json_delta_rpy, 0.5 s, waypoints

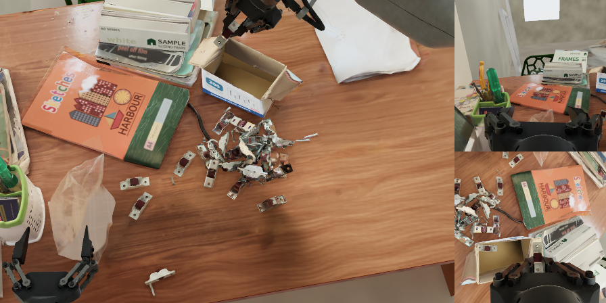R 696 -94 205, 22 35 -91, 64 65 41, 16. L 416 226 146, 95 -12 -27, -14 -99 -4, 89. Camera 117 11 1006, 41 -7 -91, -17 -98 0

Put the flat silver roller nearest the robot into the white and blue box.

{"right": {"position": {"x": 9.2, "y": -1.4, "z": -5.4}, "rotation": {"roll": -0.5, "pitch": -0.4, "yaw": -0.1}, "grip": 0.00}}
